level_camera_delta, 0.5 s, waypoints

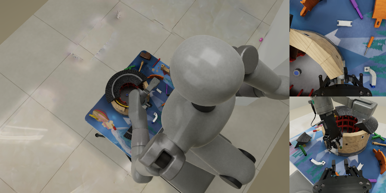R 140 1308 407, -94 34 -3, -4 0 100, 22. L 3 1372 397, 14 97 21, 82 0 -57, 16. Camera 1431, 0 95 30, 100 0 0

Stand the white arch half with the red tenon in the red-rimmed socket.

R500500500500500500500 L500504500499500501484
